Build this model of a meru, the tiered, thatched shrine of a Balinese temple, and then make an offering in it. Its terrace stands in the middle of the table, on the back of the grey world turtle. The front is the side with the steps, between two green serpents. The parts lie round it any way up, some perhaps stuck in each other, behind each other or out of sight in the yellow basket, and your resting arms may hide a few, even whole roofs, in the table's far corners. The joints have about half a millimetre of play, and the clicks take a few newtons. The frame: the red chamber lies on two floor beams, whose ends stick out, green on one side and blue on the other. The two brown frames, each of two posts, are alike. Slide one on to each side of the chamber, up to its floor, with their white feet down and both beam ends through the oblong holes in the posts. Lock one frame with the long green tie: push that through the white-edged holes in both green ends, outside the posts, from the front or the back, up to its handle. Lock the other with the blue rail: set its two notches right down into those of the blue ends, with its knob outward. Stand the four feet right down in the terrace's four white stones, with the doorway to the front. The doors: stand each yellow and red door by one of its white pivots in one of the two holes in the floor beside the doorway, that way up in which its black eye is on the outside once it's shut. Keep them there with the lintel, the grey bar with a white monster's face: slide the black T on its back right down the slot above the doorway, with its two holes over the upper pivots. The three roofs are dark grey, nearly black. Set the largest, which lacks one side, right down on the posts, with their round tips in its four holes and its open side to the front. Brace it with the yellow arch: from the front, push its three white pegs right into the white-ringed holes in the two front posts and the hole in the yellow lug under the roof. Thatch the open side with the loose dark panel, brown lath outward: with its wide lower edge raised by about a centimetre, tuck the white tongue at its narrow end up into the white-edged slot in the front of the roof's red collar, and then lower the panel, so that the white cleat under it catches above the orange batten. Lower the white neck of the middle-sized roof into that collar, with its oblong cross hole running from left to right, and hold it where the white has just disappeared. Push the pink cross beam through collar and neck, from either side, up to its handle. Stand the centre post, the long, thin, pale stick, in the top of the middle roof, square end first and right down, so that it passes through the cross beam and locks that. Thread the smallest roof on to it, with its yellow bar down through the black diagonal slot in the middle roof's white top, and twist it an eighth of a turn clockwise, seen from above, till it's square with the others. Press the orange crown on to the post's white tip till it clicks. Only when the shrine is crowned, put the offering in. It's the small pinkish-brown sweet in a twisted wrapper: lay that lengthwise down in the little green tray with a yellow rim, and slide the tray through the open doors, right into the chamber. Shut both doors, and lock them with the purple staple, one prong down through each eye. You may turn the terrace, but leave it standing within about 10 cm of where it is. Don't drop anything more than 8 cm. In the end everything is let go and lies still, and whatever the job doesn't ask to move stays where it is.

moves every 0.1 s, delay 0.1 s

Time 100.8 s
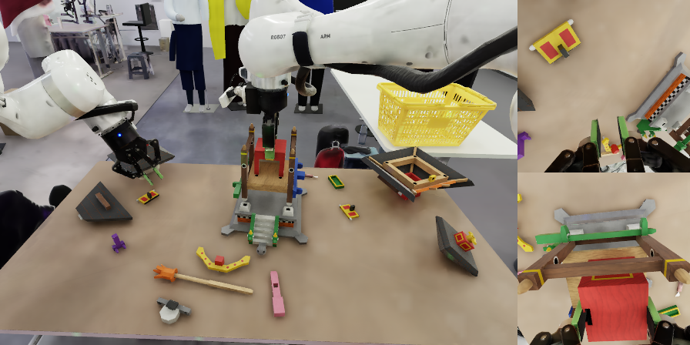C535 R505594413505600499513500599069e576520318 L427616410546589492575466557026e401508307

L484520517494488513500
L484518516495488512500
L486515514496490511500
L491510508498493507500
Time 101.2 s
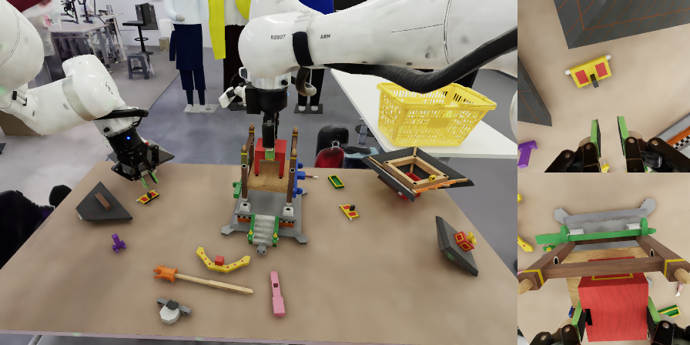C535 R505594413505600499514500599069e576520318 L419625417529595491567486573026e407512314

L493508508498495506500
L493507506498495505500
L493507507498495505500
L496505505498496503500
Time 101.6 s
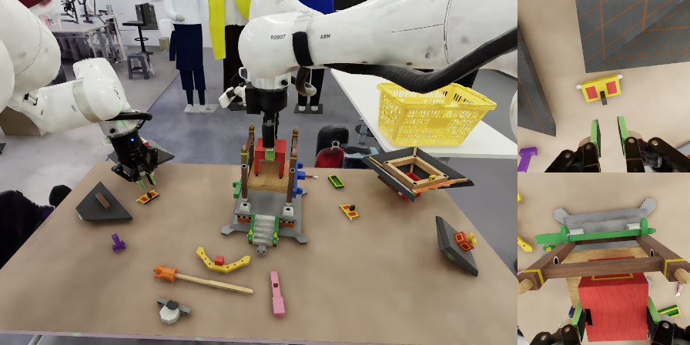C535 R505594412505600499514500599069e576520318 L416629420522597490563494578026e409514318

L496504504499497503500
L497503502499498502500
L497504503499497503500
L496504504499497503500
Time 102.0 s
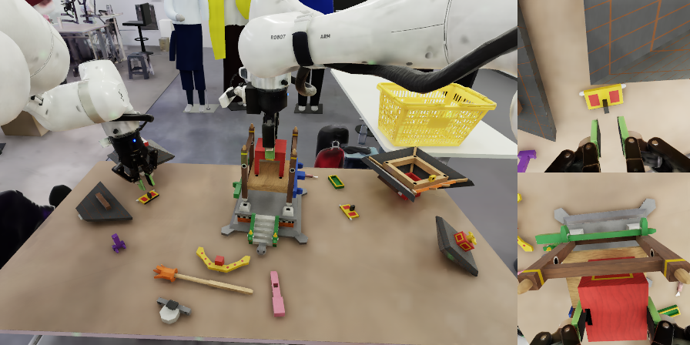C535 R505594412505600499514500599069e576520318 L415630421519598489560497580026e411515320

L497504504499497503500
L499502502
hold
hold
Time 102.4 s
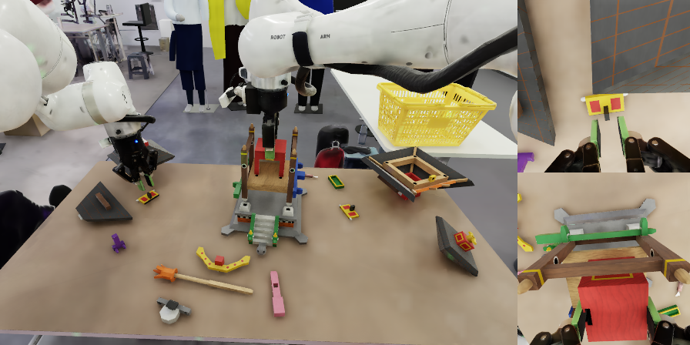C535 R505594413505600499514500599069e576520318 L414631422516598489558500581026e412516321

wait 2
R500502500
R500504500
R500507500
R500508500500499501490
R500506500
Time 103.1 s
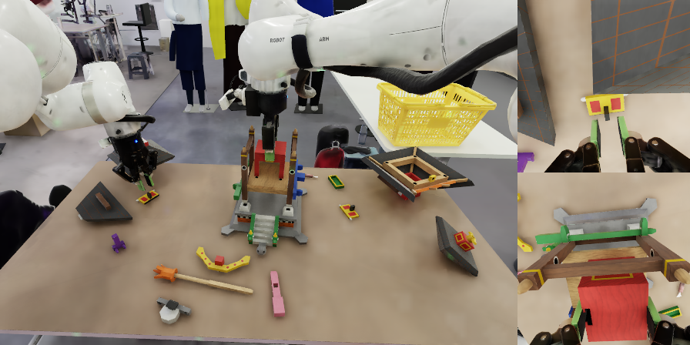C535 R505596412506600499513500599069e576520319 L414631422516598489558500582026e412516321

R500505500
R500504499
R500506499
R500506499
